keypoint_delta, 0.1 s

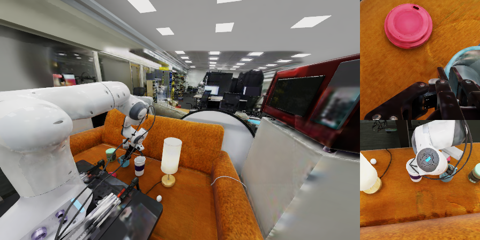R -447 725 739, -48 82 -30, -46 6 88, 11. Camera 817, 3 35 94, 100 -10 0

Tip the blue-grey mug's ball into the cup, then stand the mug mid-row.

R499510498493500511503499492
